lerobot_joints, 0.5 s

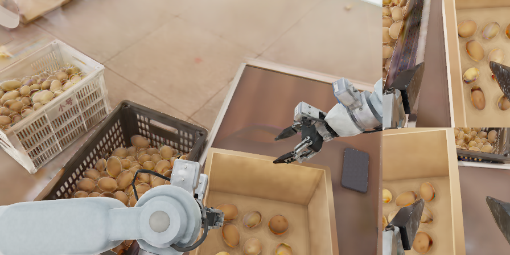R joints 10 35 -31 66 26 -22 -83, 589 -269 237, 17 64 -75, 96 -26 -1, 71. L joints -21 -66 51 -118 -147 15 -87, 436 -64 228, 47 -19 -86, -30 -95 5, 72. Camera 68 -26 926, 66 -4 -75, -6 -100 0
{"right_j1.pos": 10.3, "right_j2.pos": 35.0, "right_j3.pos": -30.6, "right_j4.pos": 65.7, "right_j5.pos": 26.2, "right_j6.pos": -22.1, "right_j7.pos": -82.6, "right_grip.pos": 70, "left_j1.pos": -21.3, "left_j2.pos": -65.6, "left_j3.pos": 51.4, "left_j4.pos": -117.6, "left_j5.pos": -147.2, "left_j6.pos": 14.9, "left_j7.pos": -87.5, "left_grip.pos": 71}

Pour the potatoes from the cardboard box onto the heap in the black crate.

{"right_j1.pos": 16.1, "right_j2.pos": 36.1, "right_j3.pos": -38.4, "right_j4.pos": 66.4, "right_j5.pos": 25.5, "right_j6.pos": -23.6, "right_j7.pos": -81.7, "right_grip.pos": 70, "left_j1.pos": -29.4, "left_j2.pos": -69.9, "left_j3.pos": 57.7, "left_j4.pos": -112.9, "left_j5.pos": -154.1, "left_j6.pos": 10.5, "left_j7.pos": -86.7, "left_grip.pos": 70}
